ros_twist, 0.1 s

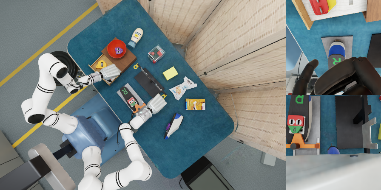R 492 -97 218, -1 39 -92, 100 2 0, 21, tips -30 85 132, -35 120 133, -30 80 72, -46 83 66, -64 89 60. L 381 191 156, -13 -49 -86, 99 -12 -8, 57, tips 35 66 138, 39 137 135, 32 81 71, 49 85 65, 65 90 57. Camera 438 -59 1235, 2 3 -100, 78 -63 -1

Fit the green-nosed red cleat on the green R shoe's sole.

right_twist: {linear: {x: 0.125, y: -0.067, z: -0.005}, angular: {x: 0.11, y: 0.07, z: 0.09}}
right_gripper: {position: 0.000}
right_thumb: {thumb_x: 0.000, thumb_y: 0.000, thumb_z: 0.000}
right_index: {index_x: 0.000, index_y: 0.000, index_z: 0.000}
right_middle: {middle_x: 0.000, middle_y: 0.000, middle_z: 0.000}
right_ring: {ring_x: 0.000, ring_y: 0.000, ring_z: 0.000}
right_little: {little_x: 0.000, little_y: 0.000, little_z: 0.000}
left_twist: {linear: {x: 0.000, y: 0.000, z: 0.000}, angular: {x: 0.00, y: 0.00, z: 0.00}}
left_gripper: {position: 0.064}
left_thumb: {thumb_x: 0.000, thumb_y: 0.000, thumb_z: 0.000}
left_index: {index_x: 0.000, index_y: 0.000, index_z: 0.000}
left_middle: {middle_x: 0.000, middle_y: 0.000, middle_z: 0.000}
left_ring: {ring_x: 0.000, ring_y: 0.000, ring_z: 0.000}
left_little: {little_x: 0.000, little_y: 0.000, little_z: 0.000}
